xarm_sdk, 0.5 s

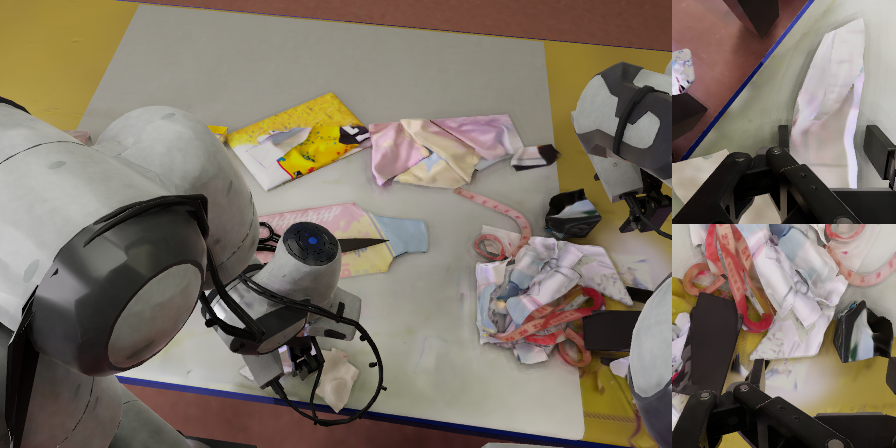R 455 -349 219, 0 0 -100, 95 31 0, 88. L 223 117 10, -11 13 -99, 77 64 0, 57. Camera -75 -4 968, 50 7 -86, 14 -99 0
right.set_servo_cartesian([454.6, -348.8, 219.1, 179.9, 0.0, 108.3])
right.set_gripper_position(850)
left.set_servo_cartesian([223.1, 117.3, 10.2, -179.8, -9.9, 129.8])
left.set_gripper_position(551)

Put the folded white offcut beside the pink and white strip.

right.set_servo_cartesian([454.5, -348.8, 219.0, 179.9, 0.0, 108.3])
right.set_gripper_position(846)
left.set_servo_cartesian([226.0, 117.1, 12.1, -179.9, -9.5, 130.0])
left.set_gripper_position(68)
